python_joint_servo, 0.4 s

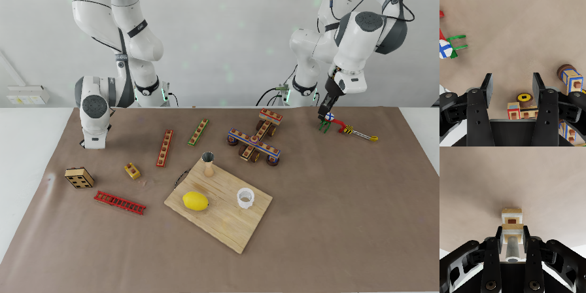R joints -20 -2 12 -141 -30 122 -43, 389 -554 47, -29 -40 -87, 82 -58 -1, 31. L joints -36 -30 20 -138 11 111 -70, 400 342 220, 0 0 -100, 77 -63 0, 49. Camera 1043 -50 897, -59 1 -81, 1 100 1
right.servo_j([-0.350, -0.029, 0.203, -2.457, -0.522, 2.122, -0.743])
right.gripper.move(0.031)
left.servo_j([-0.633, -0.518, 0.351, -2.414, 0.183, 1.932, -1.222])
left.gripper.move(0.049)

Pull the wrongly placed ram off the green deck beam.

right.servo_j([-0.350, -0.036, 0.204, -2.461, -0.516, 2.124, -0.748])
right.gripper.move(0.000)
left.servo_j([-0.636, -0.517, 0.353, -2.414, 0.183, 1.935, -1.220])
left.gripper.move(0.050)
